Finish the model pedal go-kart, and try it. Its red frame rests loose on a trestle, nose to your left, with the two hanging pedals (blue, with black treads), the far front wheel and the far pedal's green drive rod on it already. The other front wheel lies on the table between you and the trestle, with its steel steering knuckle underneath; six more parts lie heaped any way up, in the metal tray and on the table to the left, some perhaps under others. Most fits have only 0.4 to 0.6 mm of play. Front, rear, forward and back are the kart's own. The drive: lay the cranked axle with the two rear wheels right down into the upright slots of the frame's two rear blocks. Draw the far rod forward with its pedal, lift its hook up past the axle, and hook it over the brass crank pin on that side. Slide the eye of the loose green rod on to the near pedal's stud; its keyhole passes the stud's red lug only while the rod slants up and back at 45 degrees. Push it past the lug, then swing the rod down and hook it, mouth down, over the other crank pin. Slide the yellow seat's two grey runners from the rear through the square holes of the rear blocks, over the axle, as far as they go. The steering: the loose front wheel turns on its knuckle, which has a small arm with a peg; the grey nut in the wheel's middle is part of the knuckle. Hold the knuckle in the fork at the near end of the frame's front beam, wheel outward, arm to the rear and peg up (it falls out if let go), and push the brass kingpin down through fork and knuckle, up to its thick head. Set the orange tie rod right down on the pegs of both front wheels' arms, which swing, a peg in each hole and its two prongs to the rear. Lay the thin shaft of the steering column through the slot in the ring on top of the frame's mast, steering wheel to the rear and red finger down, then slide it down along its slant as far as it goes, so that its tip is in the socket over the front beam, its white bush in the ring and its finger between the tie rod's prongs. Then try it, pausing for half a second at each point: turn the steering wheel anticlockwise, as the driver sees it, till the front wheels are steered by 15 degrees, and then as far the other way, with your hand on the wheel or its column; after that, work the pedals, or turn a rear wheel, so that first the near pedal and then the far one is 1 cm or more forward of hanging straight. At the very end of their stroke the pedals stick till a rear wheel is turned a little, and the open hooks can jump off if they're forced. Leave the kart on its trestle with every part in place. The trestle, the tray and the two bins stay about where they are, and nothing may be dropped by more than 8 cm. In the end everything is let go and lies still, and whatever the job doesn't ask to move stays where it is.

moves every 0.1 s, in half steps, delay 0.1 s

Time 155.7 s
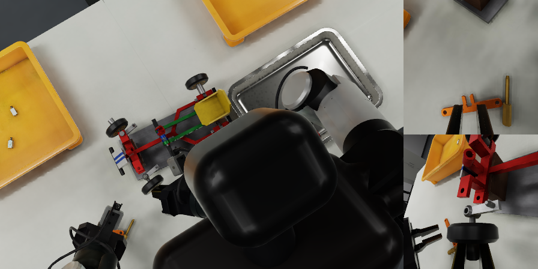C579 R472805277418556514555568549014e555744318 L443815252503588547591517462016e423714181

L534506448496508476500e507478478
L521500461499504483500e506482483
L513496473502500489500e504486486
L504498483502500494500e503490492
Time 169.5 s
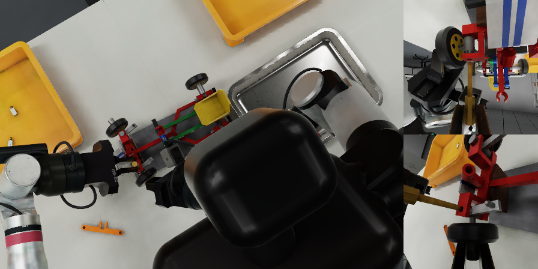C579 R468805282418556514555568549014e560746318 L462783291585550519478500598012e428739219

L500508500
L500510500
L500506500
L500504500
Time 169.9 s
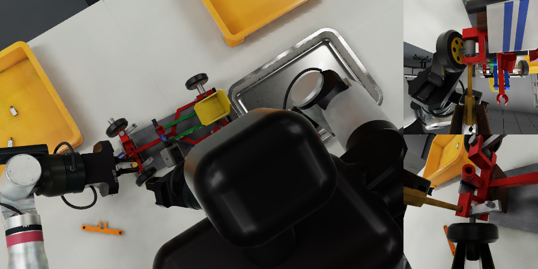C579 R468805282418556514555568549014e560746318 L462784291585550519478500598012e428740219

L500506500
L500508500
L502506501
L502506501
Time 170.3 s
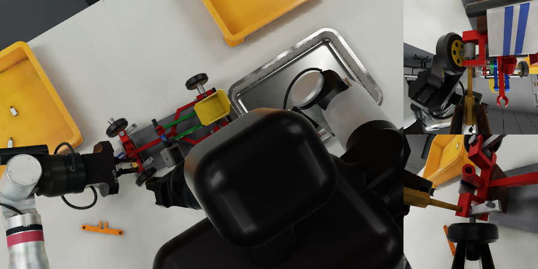C579 R468805282418556514555568549014e560746318 L462785291585550519478500598012e428740219

L502506501
L500506500
L500506500
L500506500
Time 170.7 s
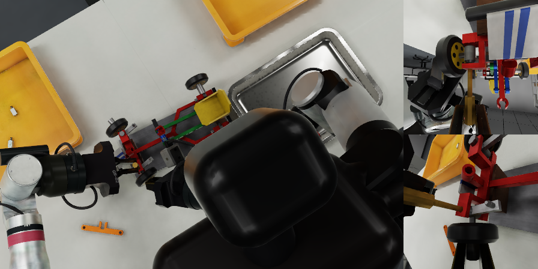C579 R468805282418556514555568549014e560746318 L462786291585550519478500598012e429740220

L502506501
L502506501
L500506500
hold
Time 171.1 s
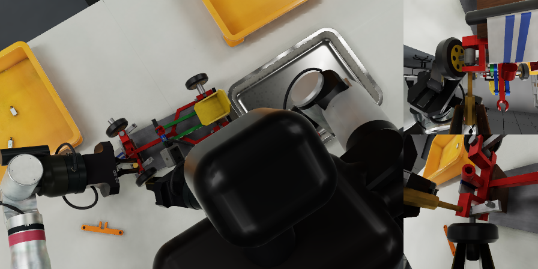C579 R468805282418556514555568549014e560746318 L462787291585550519478500598012e429740220

hold
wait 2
L500508500
L500512500
L500512500
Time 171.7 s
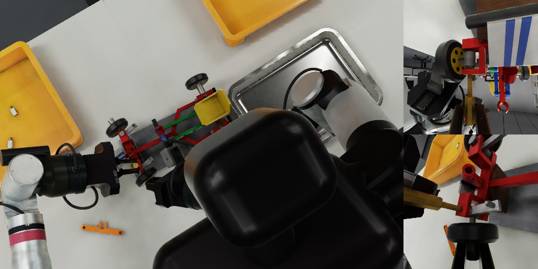C579 R468805282418556514555568549014e560746318 L462789291585550519478500598012e429741220

L500510500
L500512500
L500510500
L500508500
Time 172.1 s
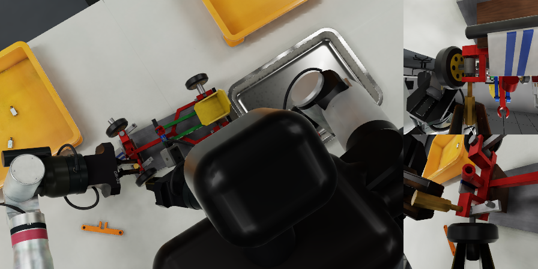C579 R468805282418556514555568549014e560746318 L462791291585550519478500598012e430741221

L500508500
L500508500
L500508500
L500506500
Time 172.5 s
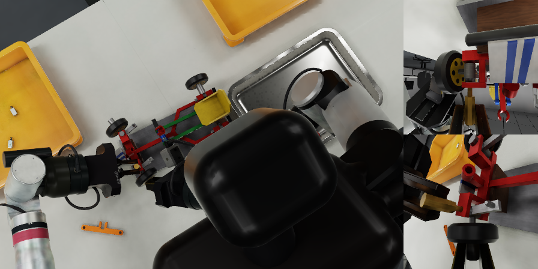C579 R468805282418556514555568549014e560746318 L462792291585550519478500598012e430742221

L500506500
L500506500
L500504500
L500504500
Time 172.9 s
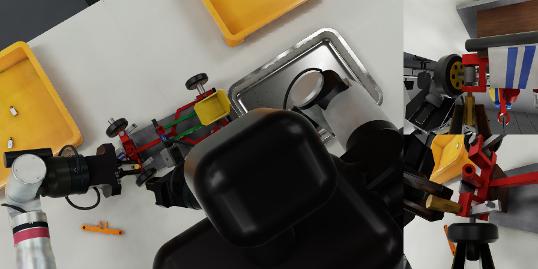C579 R468805282418556514555568549014e560746318 L462793291585550519478500598012e431742222

L500506500
L500506500
L500506500
L500504500
